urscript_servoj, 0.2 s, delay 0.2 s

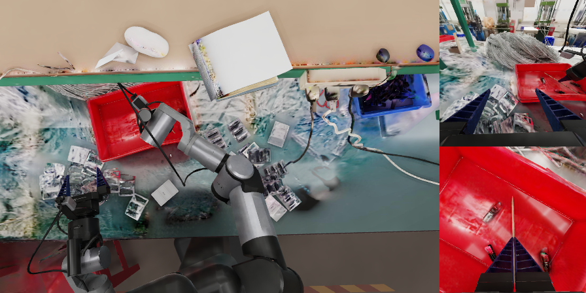R joints -65 -19 36 -55 -41 70 -78, 554 -67 32, 38 17 -91, 41 -91 0, 4. L joints 12 11 0 -133 17 38 94, 438 218 165, 95 -15 -27, -15 -99 2, 103. Camera 279 -217 1071, 7 -3 -100, -39 -92 0
servoj([-1.1393, -0.3273, 0.6287, -0.9540, -0.7196, 1.2206, -1.3611]) # right
rq_move(244) # right
servoj([0.2155, 0.1943, -0.0034, -2.3182, 0.3021, 0.6676, 1.6365]) # left
rq_move(0) # left

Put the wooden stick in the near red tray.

servoj([-1.1374, -0.3075, 0.6338, -0.9001, -0.7160, 1.1782, -1.3823]) # right
rq_move(255) # right
